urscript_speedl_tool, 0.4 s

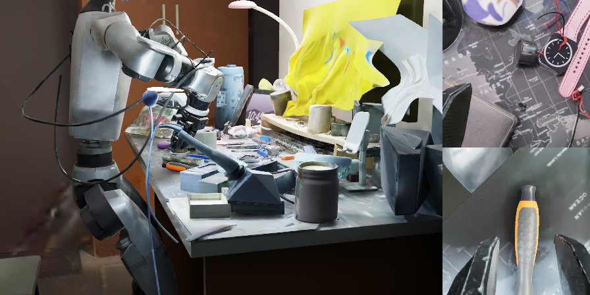R -99 214 1196, -42 88 23, 51 1 86, 33. L -59 144 1655, 51 85 -11, -20 -2 -98, 74. Camera 273, 0 18 98, 100 1 0

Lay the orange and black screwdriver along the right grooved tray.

speedl(in_tool([-0.039, 0.005, 0.068, -0.03, -0.01, 0.03]), a=5) # right
rq_move(154) # right
speedl(in_tool([0.001, 0.000, 0.000, 0.00, 0.00, 0.00]), a=5) # left
rq_move(21) # left
